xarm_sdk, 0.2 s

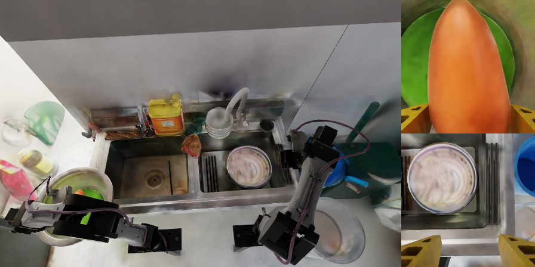R 233 -328 387, 41 1 -91, 1 -100 -1, 49. L 114 504 277, 39 -6 -92, 26 -95 17, 60. Camera -101 11 1140, 53 0 -85, -5 -100 -2
right.set_servo_cartesian([232.9, -328.0, 387.0, -179.3, -24.3, 0.0])
right.set_gripper_position(445)
left.set_servo_cartesian([113.6, 503.9, 276.8, 169.5, -20.7, 18.8])
left.set_gripper_position(542)

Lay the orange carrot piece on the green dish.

right.set_servo_cartesian([233.0, -327.9, 387.0, -179.2, -24.3, 0.0])
right.set_gripper_position(450)
left.set_servo_cartesian([116.5, 510.4, 264.5, 170.9, -22.0, 18.3])
left.set_gripper_position(173)
